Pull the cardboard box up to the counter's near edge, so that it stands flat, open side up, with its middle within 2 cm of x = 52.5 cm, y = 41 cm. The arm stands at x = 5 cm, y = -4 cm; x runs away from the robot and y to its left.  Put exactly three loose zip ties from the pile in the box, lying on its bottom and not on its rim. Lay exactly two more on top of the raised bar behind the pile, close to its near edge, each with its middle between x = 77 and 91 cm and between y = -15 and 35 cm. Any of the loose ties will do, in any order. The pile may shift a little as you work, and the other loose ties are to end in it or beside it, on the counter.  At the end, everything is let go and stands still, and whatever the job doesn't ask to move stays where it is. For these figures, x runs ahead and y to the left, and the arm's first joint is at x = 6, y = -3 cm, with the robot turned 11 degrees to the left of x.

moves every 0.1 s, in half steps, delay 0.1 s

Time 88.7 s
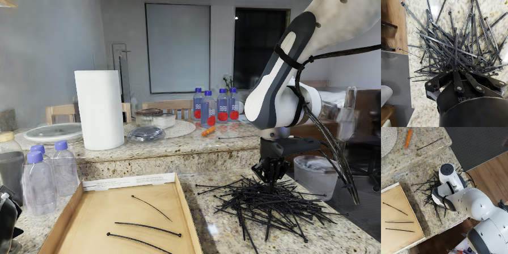C513 R560592409500600500407500464004e580448322

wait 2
R501474502
R499450502
R487426514500494500497
R476412526499488498497
R458406548499474496497
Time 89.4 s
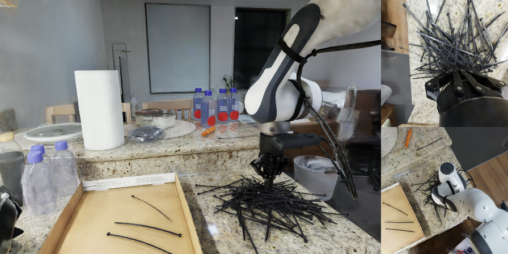C513 R559586409498600500407499464004e581447320

R444410564499462496497
R433416578500454494497
R429424585500450492497
R426430588498448492497
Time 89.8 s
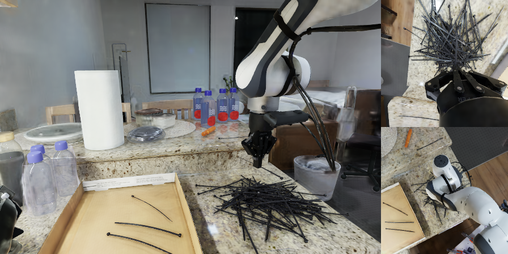C513 R550572417496600501415498448004e582446317

R424434591497448490497
R423438595497448490497
R421440596498448492497
R442464573498462492497
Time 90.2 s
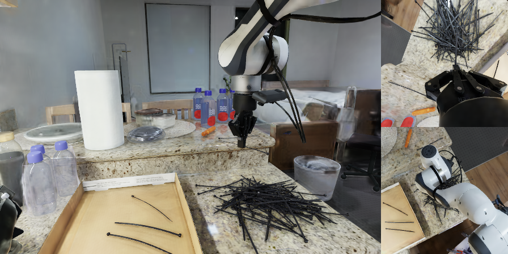C513 R540559427497600502431499428004e579448321

R462488550496478493497
R482508530496490495497
R491514519496496495497
R493514512496498495497
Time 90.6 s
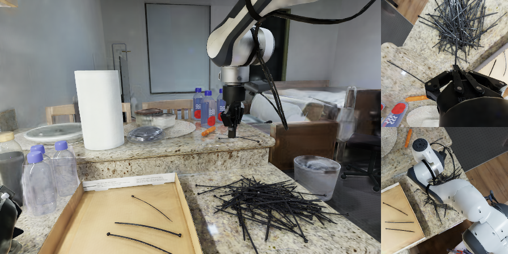C513 R534554434498600502440500420004e575450325

R495510510
R495508510
R496506507
R499504504
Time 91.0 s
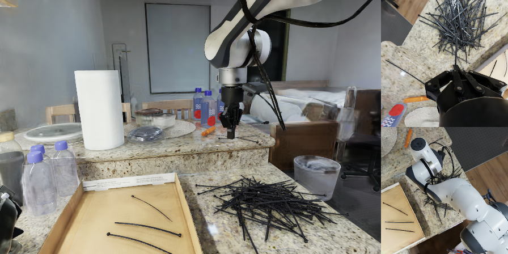C513 R534556435500600500441500419004e574451327

hold
R504498501
R504496499
R503498497
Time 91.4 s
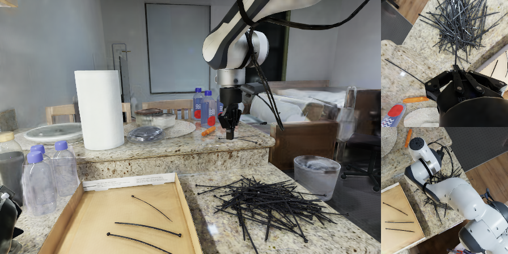C513 R533556435500600500441500419004e573452328

hold
R501498496
R501498496
R501498496
R501500498
R501498498
R501498498
R501500498
R501500498
R501500498
R501500498
R501500498
R483500513504484499497
R465502531507468496497
R447504547511454495497
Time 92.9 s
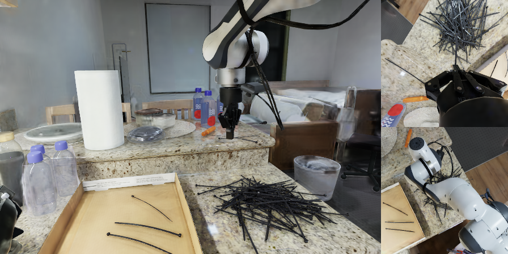C513 R533556435500600500443500418004e573452328

R433506565515448494497
R428512577515444496497
R428516583515444496497
R429518587515442496497
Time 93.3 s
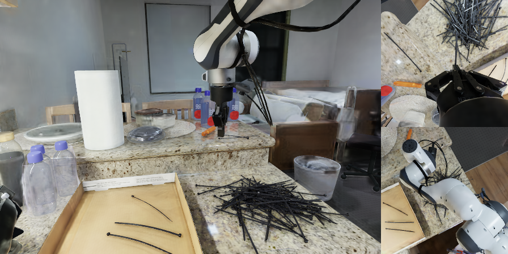C513 R525555440501600506464506407004e570454330

R430518589517442495497
R428516589518442497497
R427516588516442499497
R428522589516444499497
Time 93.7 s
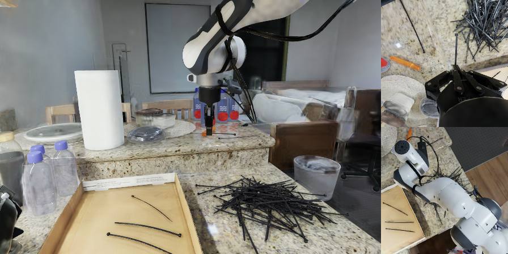C513 R515555448500599513491513401004e566458335

R432526590515446502497
R451526577511460501497
R462536569507476502497
R470542563505488503497
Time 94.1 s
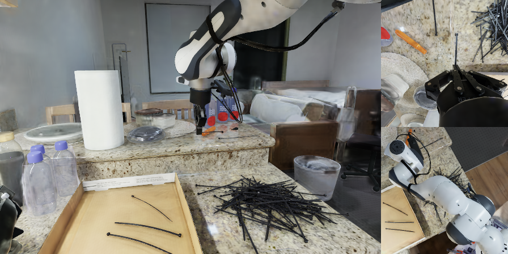C513 R507557456497598518514519403004e562462340

R472544560503492503497
R472544556503494503497
R475540551503496503497
R478534546
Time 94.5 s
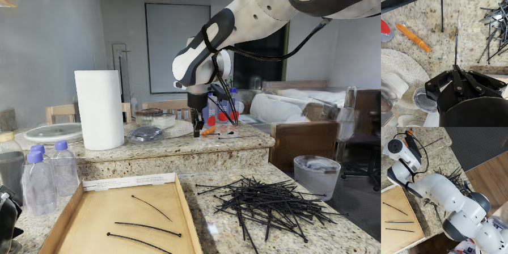C513 R505561461497598519517519403004e560467344

R479530542
R480528539
R481528537
R481530537
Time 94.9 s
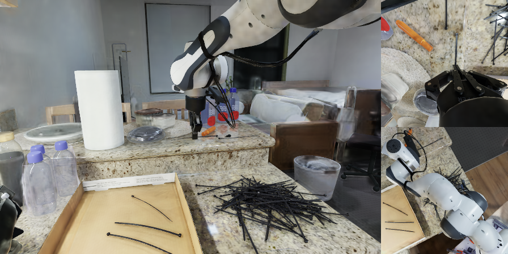C513 R504564463497598520517520404004e559470346

R484526532
R486522529
R486518525
R488516522
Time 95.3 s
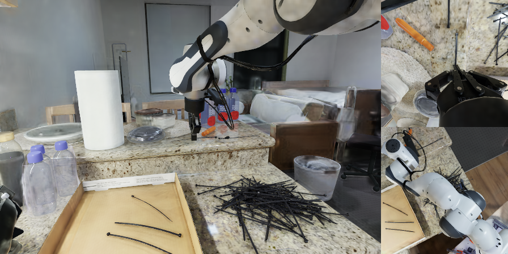C513 R503565465497598520517520404004e558472348

R489514520
R489516520
R491514519
R494512514
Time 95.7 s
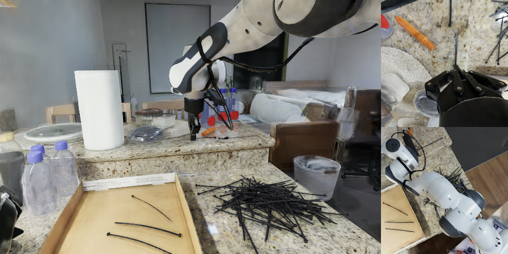C513 R502566466496598520517520404004e558473349

R494506508
R494502502
R495496497
R499496496
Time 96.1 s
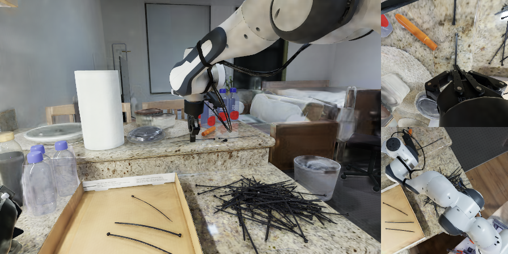C513 R501568468495598520518521404004e558475350

R501496496
R503498495
R503498495
R503498495
R503498495
R503498495
R503498495
R503498495
R503498495
R503498495
R503500495
R503500495
R503500495
R503500495
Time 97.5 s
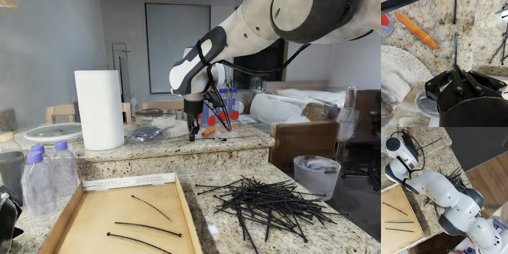C513 R501567468494598520518521404004e558475350

R503500497
R501500498500500500537
R501500498500500500537
R504460484500500500535
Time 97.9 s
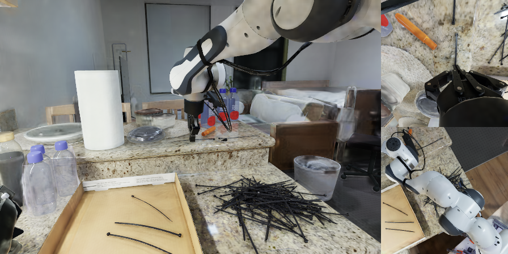C513 R501567468494598520518521404010e558474350

R508418471500500500526
R516388446500500500517
R524372424499500498509
R530372408
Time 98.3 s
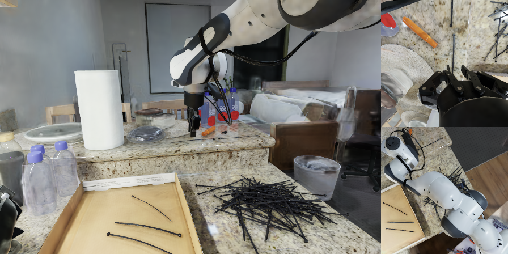C513 R501557464493598520518521404040e560469346

R534380401
R531420427
R527460455
R522492481500504494500
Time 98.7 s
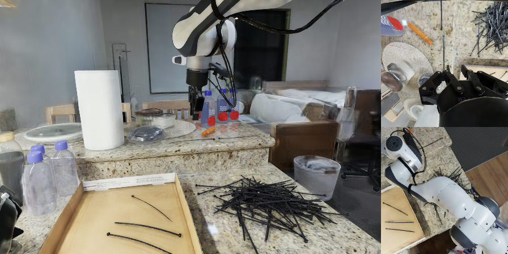C513 R503540452492598519519520404040e566458335

R516510499502504493500
R510512507502504493500
R507506510505504494500
R501500512505504496500
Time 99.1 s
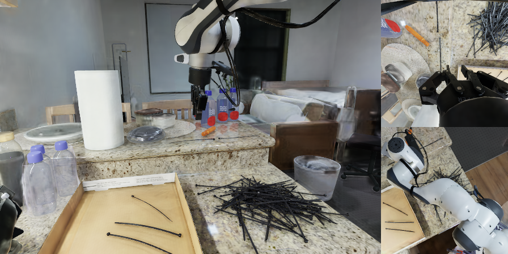C513 R506540449493598518519519404040e567456332

R497498511
R495498512
R496498509
R496500509
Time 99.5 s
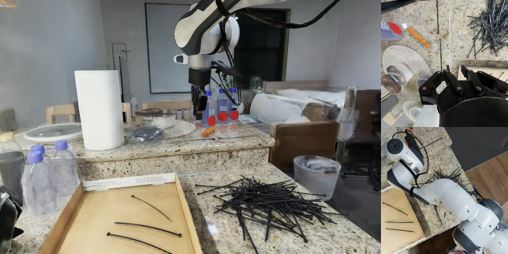C513 R506540450495598520518520404040e567456332

R498500507
R497502505
R497502505
R497500503
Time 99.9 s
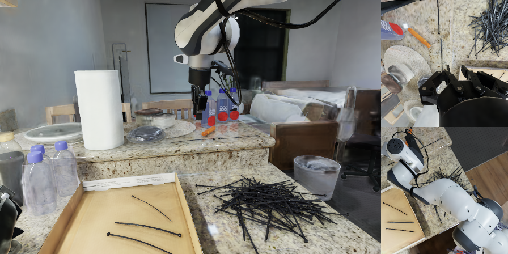C513 R506540450495598520518521404040e567456332

hold
hold
hold
hold
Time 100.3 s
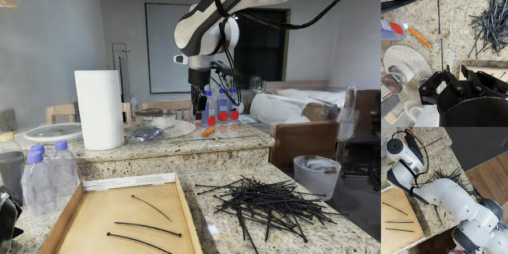C513 R506540451495598521518521404040e567456333

hold
hold
hold
hold
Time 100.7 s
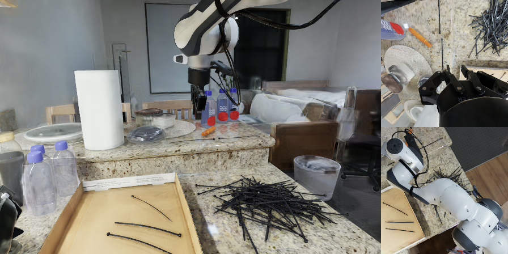C513 R506540451495598521518521404040e567456333

hold
hold
hold
hold
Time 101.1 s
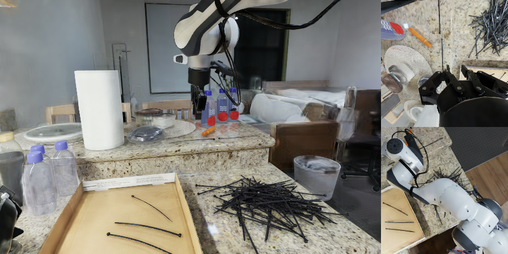C513 R506540451495598521518521404040e567456333

hold
hold
hold
hold
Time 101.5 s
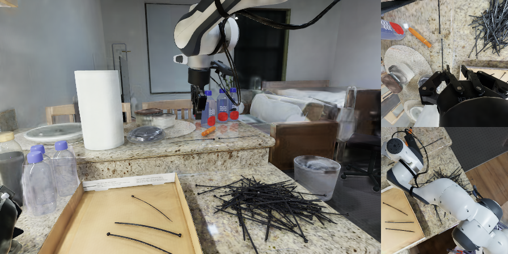C513 R506540451495598521518521404040e567456333

done
